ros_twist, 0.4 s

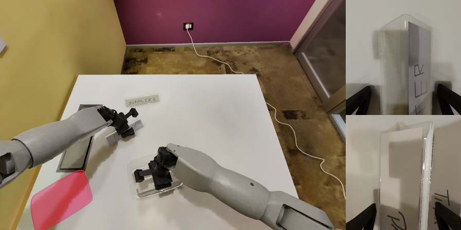R 309 138 58, -23 28 -93, 93 33 -13, 69. L 589 307 13, 20 -29 -94, -84 -54 -1, 79. Base. Head 0 58. Camera 161 58 838, 53 1 -85, 0 -100 -1

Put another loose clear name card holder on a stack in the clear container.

right_twist: {linear: {x: -0.014, y: 0.008, z: -0.003}, angular: {x: 0.01, y: 0.02, z: 0.00}}
right_gripper: {position: 0.069}
left_twist: {linear: {x: 0.003, y: 0.003, z: 0.000}, angular: {x: 0.00, y: 0.00, z: 0.00}}
left_gripper: {position: 0.066}
cmd_vel: {linear: {x: 0.000, y: 0.000}, angular: {z: 0.000}}
head: {pan: 0.00, tilt: 0.00}
